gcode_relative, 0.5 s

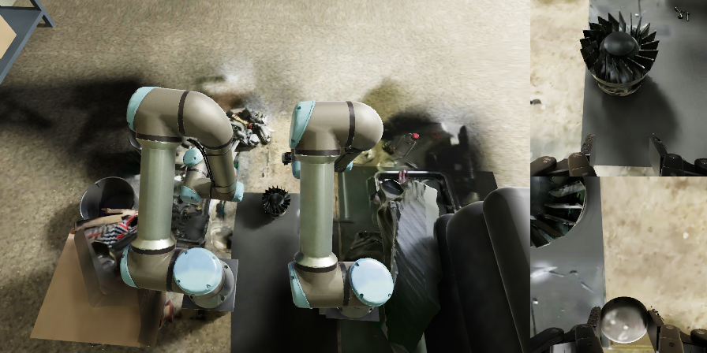R 541 -104 151, -1 -18 -98, 100 -1 -1, 46. L 428 200 174, 0 -47 -88, -100 0 0, 52. Camera -141 38 1413, 46 3 -89, 6 -100 0

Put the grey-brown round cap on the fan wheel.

T1 G91 G1 X-81.8 Y92.6 Z6.8 A0.0 B0.0 C0.0 S5.9
T2 G91 G1 X0.0 Y0.0 Z0.0 A0.0 B0.0 C0.0 S52.6
